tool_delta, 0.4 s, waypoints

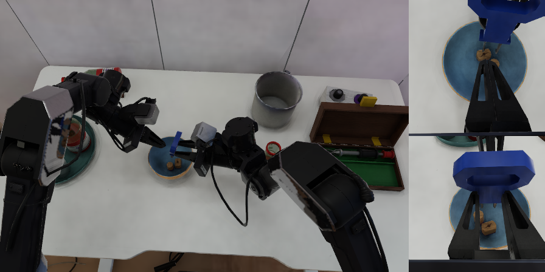R -62 669 327, -92 29 27, 29 0 96, 23. L -112 680 346, 74 66 -17, -17 -7 -98, 3. Camera 790, 0 88 48, 100 0 0

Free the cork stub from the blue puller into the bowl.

R555479404486487541477 L601495421513540461545
